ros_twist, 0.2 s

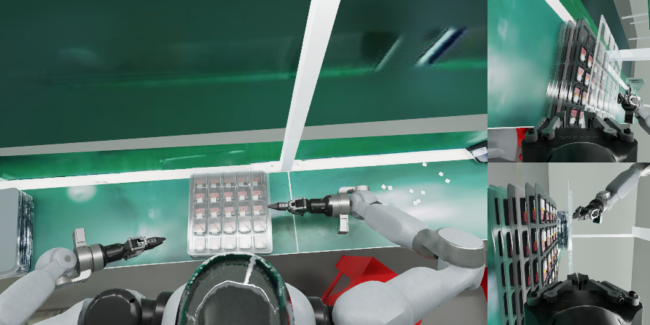R 343 -79 129, -5 100 -3, 1 3 100, 2. L 219 260 136, 36 -78 -51, 22 -47 86, 29. Camera 10 -12 1287, 39 2 -92, 4 -100 -1

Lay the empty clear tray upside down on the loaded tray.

right_twist: {linear: {x: 0.005, y: 0.000, z: -0.039}, angular: {x: 0.03, y: -0.03, z: 0.08}}
right_gripper: {position: 0.000}
left_twist: {linear: {x: 0.000, y: 0.000, z: 0.000}, angular: {x: 0.00, y: 0.00, z: 0.00}}
left_gripper: {position: 0.028}
